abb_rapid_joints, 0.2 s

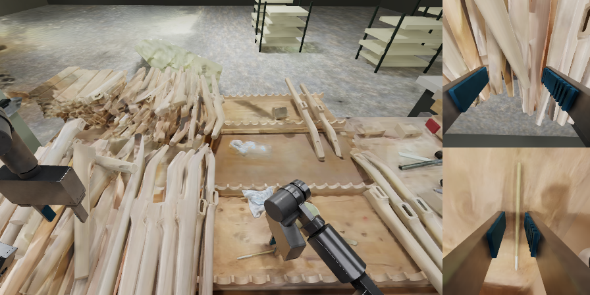R joints 133 -109 59 62 9 -107 -65, 360 -180 24, 1 0 -100, -98 -21 -1, 24. L joints -130 -70 116 -116 -49 138 -49, 347 395 225, -1 2 -100, -1 -100 -2, 74. Torso joints 360. Base. Camera 56 0 717, 75 0 -66, 0 -100 1
T_ROB_R: MoveAbsJ [132.7,-108.8,58.9,62.2,8.8,-106.8,-64.7], vmax, fine, tool0;
T_ROB_R: g_MoveTo 24.5;
T_ROB_L: MoveAbsJ [-129.8,-69.6,116.3,-116.0,-48.9,137.7,-49.1], vmax, fine, tool0;
T_ROB_L: g_MoveTo 74.0;
Set_torso [360.0];
Set_base [0.0,0.0,0.0];

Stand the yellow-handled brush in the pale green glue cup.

T_ROB_R: MoveAbsJ [132.2,-108.6,58.6,60.6,8.8,-104.7,-64.7], vmax, fine, tool0;
T_ROB_R: g_MoveTo 21.9;
